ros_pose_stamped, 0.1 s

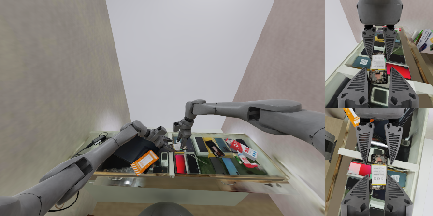R 546 -111 45, -3 15 -99, 98 18 0, 62. L 536 -49 39, 13 -73 -67, -98 -18 0, 83. Base. Camera 47 26 662, 87 0 -50, 0 -100 0
right_pose: {position: {x: 0.5463, y: -0.1110, z: 0.0447}, orientation: {x: -0.637, y: -0.767, z: -0.049, w: 0.061}}
right_gripper: {position: 0.0618}
left_pose: {position: {x: 0.5364, y: -0.0488, z: 0.0386}, orientation: {x: 0.702, y: -0.585, z: 0.311, w: 0.262}}
left_gripper: {position: 0.0831}
base: {forward: 0.0000, left: 0.0000, turn_left: 0.000}

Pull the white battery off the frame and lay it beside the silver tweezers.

right_pose: {position: {x: 0.5440, y: -0.1124, z: 0.0377}, orientation: {x: -0.640, y: -0.765, z: -0.046, w: 0.059}}
right_gripper: {position: 0.0627}
left_pose: {position: {x: 0.5369, y: -0.0492, z: 0.0375}, orientation: {x: 0.702, y: -0.585, z: 0.311, w: 0.261}}
left_gripper: {position: 0.0848}
base: {forward: -0.0001, left: 0.0000, turn_left: 0.000}
